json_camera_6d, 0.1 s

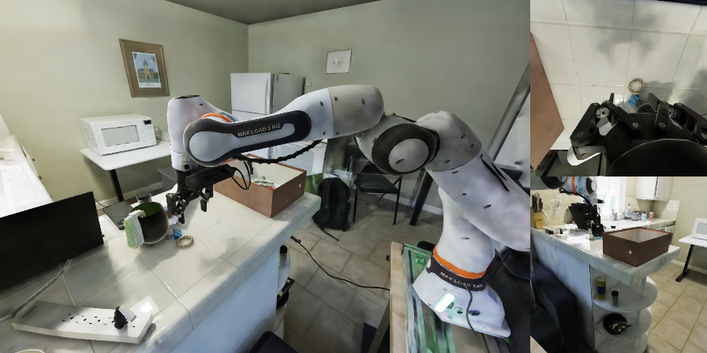R -221 120 640, -10 90 43, -59 30 -75, 75. Camera 471, 2 -91 -42
{"arm": {"position": [-0.221, 0.120, 0.640], "rotation": [0.803, 0.329, -0.497, -0.587, 0.295, -0.753], "gripper": 0.075}}

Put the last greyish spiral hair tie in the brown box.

{"arm": {"position": [-0.222, 0.123, 0.624], "rotation": [0.808, 0.313, -0.500, -0.583, 0.297, -0.756], "gripper": 0.075}}
